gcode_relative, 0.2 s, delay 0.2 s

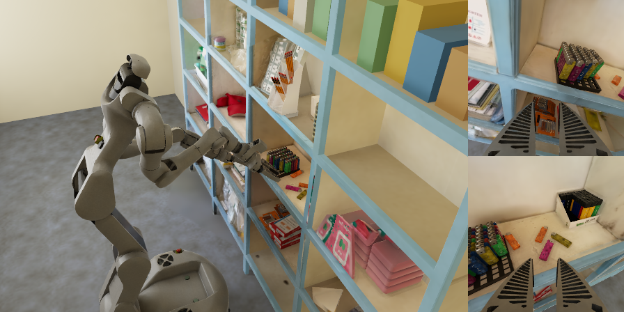R 583 -83 77, 71 -27 -65, -35 -94 0, 45. L 511 138 25, 81 -3 -58, 14 -96 25, 45. Base. Camera -182 -1477 1269, 30 77 -56, 93 -37 0

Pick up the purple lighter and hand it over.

T1 G91 G1 X13.8 Y-2.0 Z10.2 A-0.3 B-0.2 C0.0 S46.8
T2 G91 G1 X11.4 Y0.2 Z14.3 A-1.7 B-3.0 C1.2 S46.3
